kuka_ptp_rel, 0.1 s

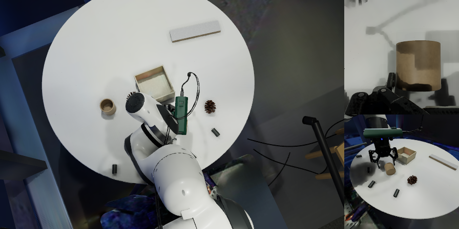R joints -2 4 -2 -141 -25 131 -47, 428 -92 37, -17 -33 -93, -89 46 1, 88. Camera 203 19 1212, 23 -10 -97, -38 -92 0

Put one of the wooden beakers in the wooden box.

PTP_REL {A1 1.67, A2 2.29, A3 0.25, A4 2.32, A5 -1.89, A6 -4.00, A7 2.53}
GRIP(87.9)
